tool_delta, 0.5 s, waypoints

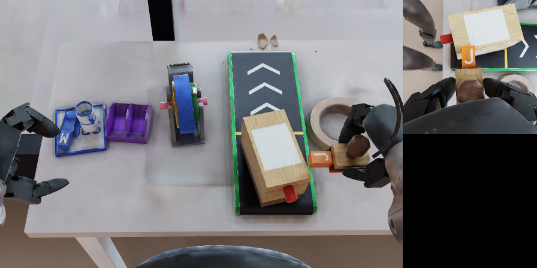R 207 557 290, -37 93 8, 0 -9 100, 33, tips -12 56 127, -13 98 125, -47 34 57. L -192 528 277, 73 61 32, -25 -20 95, 58, tips 30 42 121, 32 110 127, 51 33 44. Camera 694, 0 86 51, 100 0 0

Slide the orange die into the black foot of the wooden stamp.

R425504548475498571467t500500500i500500500 L500500500500500500506t500500500i500500500
